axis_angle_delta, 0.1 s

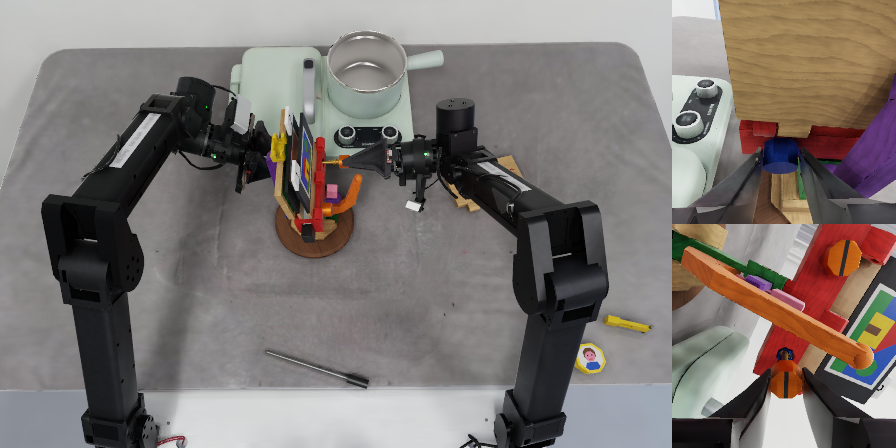R 436 -44 156, 3 98 -17, -43 17 89, 22. L 441 64 146, -7 -92 -37, -99 2 15, 24. Camera -12 -12 873, 42 -1 -91, -1 -100 0

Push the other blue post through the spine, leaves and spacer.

right position: 0.7 0.2 -0.4; rotation: -0.38 0.00 -0.92 1.6; gripper: 1.2
left position: 0.0 0.0 0.0; rotation: 0.38 -0.91 -0.19 0.1; gripper: 1.3
